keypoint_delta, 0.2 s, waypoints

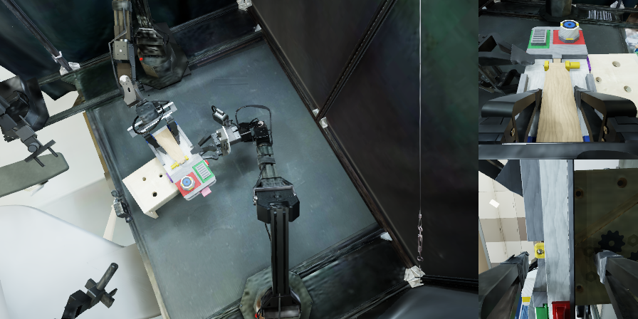R -134 900 299, -93 -1 -36, -1 100 -1, 54. L -204 873 318, 49 52 -70, -82 -1 -58, 41. Camera 1037, 0 95 30, 100 0 0

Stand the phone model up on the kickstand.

R500491501500553499500446501 L497505503534504528467503480
